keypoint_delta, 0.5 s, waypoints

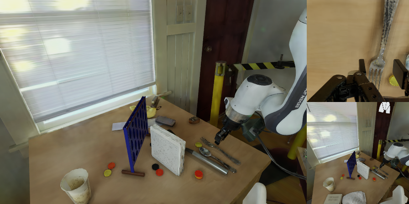R 281 531 585, -16 96 24, -77 3 -64, 41. Camera 587, -3 47 88, 100 6 0

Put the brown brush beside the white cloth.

R489483550499505493522509461
